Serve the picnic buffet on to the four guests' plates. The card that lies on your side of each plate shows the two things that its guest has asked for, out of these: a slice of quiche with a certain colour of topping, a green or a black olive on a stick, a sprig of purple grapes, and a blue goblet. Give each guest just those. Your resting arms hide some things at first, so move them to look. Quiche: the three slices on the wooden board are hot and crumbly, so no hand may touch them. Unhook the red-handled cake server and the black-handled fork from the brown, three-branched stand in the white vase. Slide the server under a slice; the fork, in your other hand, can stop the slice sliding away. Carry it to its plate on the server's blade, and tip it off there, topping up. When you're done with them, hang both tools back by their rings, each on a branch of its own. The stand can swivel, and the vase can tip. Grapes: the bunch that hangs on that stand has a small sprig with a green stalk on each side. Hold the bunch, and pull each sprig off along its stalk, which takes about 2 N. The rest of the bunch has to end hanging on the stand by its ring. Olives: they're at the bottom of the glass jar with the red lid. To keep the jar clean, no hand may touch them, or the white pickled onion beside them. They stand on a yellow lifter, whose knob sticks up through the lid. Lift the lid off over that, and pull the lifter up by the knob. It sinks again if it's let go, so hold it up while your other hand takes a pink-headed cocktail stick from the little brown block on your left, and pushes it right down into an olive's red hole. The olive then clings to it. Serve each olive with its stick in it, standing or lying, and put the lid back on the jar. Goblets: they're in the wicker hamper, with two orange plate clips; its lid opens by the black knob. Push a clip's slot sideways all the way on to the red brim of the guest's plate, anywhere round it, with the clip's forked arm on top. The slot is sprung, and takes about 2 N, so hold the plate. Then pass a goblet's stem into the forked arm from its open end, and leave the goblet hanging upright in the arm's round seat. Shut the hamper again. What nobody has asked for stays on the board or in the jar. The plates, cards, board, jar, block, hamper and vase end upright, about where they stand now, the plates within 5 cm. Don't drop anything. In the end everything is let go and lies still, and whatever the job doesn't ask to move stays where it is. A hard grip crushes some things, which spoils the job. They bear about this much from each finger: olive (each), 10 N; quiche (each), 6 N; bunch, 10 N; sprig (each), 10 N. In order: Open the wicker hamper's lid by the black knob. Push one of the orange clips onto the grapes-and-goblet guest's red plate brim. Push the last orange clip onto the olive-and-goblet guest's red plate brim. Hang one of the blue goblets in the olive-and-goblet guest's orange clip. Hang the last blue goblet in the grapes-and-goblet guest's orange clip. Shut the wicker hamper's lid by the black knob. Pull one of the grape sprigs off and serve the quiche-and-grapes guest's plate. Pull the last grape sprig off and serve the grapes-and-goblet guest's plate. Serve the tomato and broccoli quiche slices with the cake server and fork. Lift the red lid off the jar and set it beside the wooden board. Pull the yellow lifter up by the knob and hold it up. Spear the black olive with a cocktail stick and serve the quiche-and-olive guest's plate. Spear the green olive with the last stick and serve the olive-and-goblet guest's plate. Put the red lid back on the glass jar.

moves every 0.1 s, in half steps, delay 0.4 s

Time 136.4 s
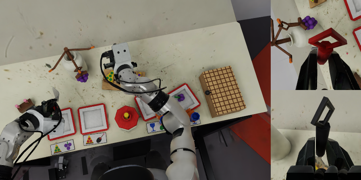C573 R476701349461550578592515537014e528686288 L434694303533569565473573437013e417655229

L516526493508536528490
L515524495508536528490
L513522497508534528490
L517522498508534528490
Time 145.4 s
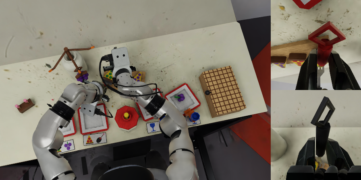C573 R476707349466549580594514531014e526689286 L468722325518590541409500541014e438673272

R534460503 L496474479507500495490
R554464497 L491488467503500497490
R567472494 L484494460501498496490
R556500490 L478500450501496496490
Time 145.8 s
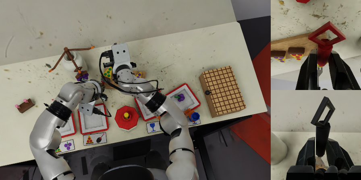C573 R476703351466549580594514532014e527687288 L466718325517589543409499540014e436671272

R536524485 L475502445501494496490
R513528488 L474502443500494498490
R509518496 L474500441498494498490
R506508501 L472500441498494498490
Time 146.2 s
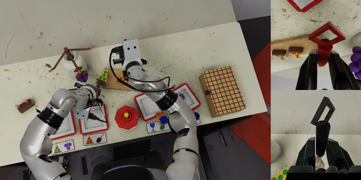C573 R486697351467549581594513531014e533685288 L462716320517588545408498538014e430671267

R504506499 L470502440499494496490
R504504499 L470502440501494496490
R504504499 L470502442501494496490
R506504499 L472502443501492496490
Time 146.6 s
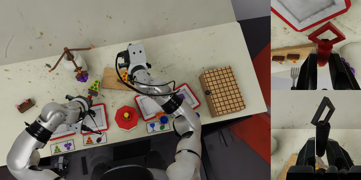C573 R488701350466549580594514532014e536688286 L455716310514588546406498533014e422671258

R506504499 L472502443498488498490
R504502501 L469502444500480498490
R504500501 L470502442499474496490
L470504442499466496490
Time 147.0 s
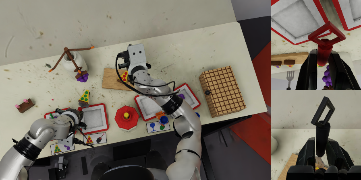C573 R488702349465549580594514532014e537688286 L448717300511588547404498527014e417669246

L474504449501466496490
L485504464501474496490
L486506468499476496490
L486508468497476495490
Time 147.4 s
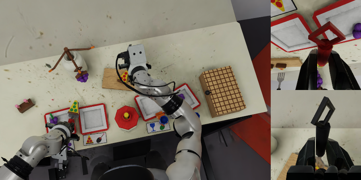C573 R488702349465549580594514532014e537688285 L440717289504588548401497514014e415663235

L483512464495476497490
L491512474495484497490
L493516476494488499490
L491518476494488499490
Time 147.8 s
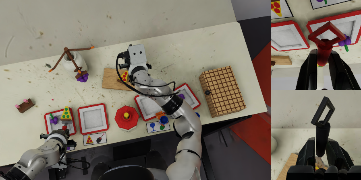C573 R489702349466549580594514531014e537688285 L436716284497586550400498498014e417656228

L489518475494490499490
L492520482494492499490
L497524485496496501490
L499528487
